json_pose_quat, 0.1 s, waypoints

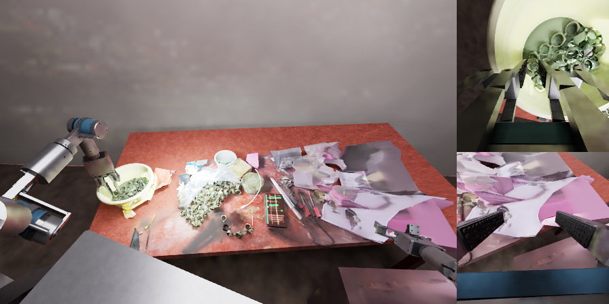R 625 -403 104, 74 0 -68, 2 -100 1, 92. L 420 693 71, 0 0 -100, 69 -73 0, 23. Base. Head 21 43. Camera 47 20 855, 69 25 -68, 35 -94 0
{"right": {"position": [0.625, -0.403, 0.104], "rotation": [0.002, 0.916, 0.011, 0.402], "gripper": 0.092}, "left": {"position": [0.420, 0.693, 0.071], "rotation": [0.001, -0.929, -0.370, -0.002], "gripper": 0.023}, "base": [0.000, 0.000, 0.000], "head": [0.359, 0.749]}

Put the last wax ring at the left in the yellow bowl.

{"right": {"position": [0.626, -0.402, 0.105], "rotation": [0.002, 0.915, 0.010, 0.402]}, "left": {"position": [0.419, 0.692, 0.064], "rotation": [0.001, -0.930, -0.369, -0.002], "gripper": 0.035}, "head": [0.356, 0.749]}
